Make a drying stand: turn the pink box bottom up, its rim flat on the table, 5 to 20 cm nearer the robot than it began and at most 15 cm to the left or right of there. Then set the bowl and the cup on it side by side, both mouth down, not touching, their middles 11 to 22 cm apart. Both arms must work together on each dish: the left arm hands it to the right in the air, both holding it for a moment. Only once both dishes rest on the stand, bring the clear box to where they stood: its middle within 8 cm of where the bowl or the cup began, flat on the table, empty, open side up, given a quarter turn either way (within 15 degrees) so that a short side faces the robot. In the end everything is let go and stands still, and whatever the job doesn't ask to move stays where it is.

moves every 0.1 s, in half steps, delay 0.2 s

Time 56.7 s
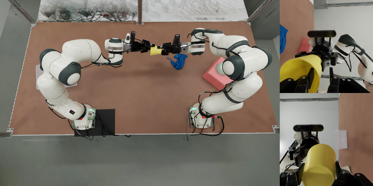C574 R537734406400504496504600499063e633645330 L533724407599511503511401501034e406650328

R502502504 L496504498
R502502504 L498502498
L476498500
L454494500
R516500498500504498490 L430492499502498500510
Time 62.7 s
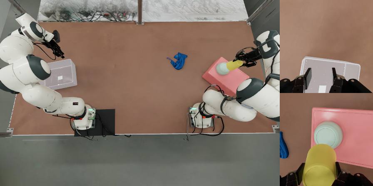C574 R694737376477597505578521441063e637637284 L343751402524595480535472411044e371641314

R574528467492514478490 L398520509518520522500
R572532465492514478490 L400522509518520522500
R566540461492514480490 L400526509518520522500
R558542460492512480490 L402530511516518522500
R542532470494510484490 L424524511512516518500
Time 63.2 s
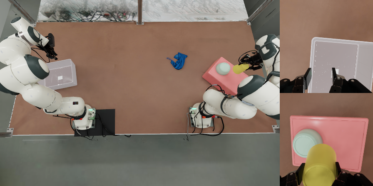C574 R708741371489599501577509436063e638637286 L326756402512598487528484405044e370641314

R534530474496508488490 L432524513508512516500
R530524476498508492490 L438522516506510514500
R528524476498506492490 L440522518506508512500
R526522476498506494490 L442520518504508512500
R520518482500504494490 L450516518504506510500
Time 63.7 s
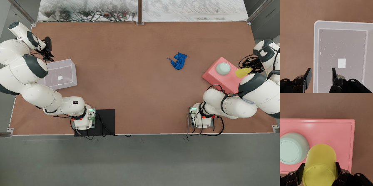C574 R715747366496600498575502434063e639637288 L316761401506599492524490403044e368641314

R518516486500504494490 L454512520504506510500
R516514486 L458510522504506508500
R516512486 L458508524504506508500
R516512486 L458508524504504508500
R516514486 L458508526504504508500
